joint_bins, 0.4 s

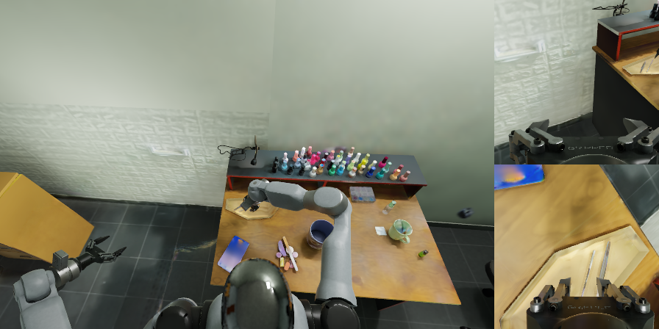R joints -150 -80 87 75 21 -12 -44, 574 35 68, 23 20 -95, 68 67 31, 36. L joints 135 -39 -113 -91 -41 24 75, 307 589 284, 73 -39 -57, -47 -88 0, 102. Camera -69 2 1272, 62 2 -78, 0 -100 -3

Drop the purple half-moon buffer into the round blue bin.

137 147 121 154 104 166 120 94 128 128 128 128 128 128 128 255
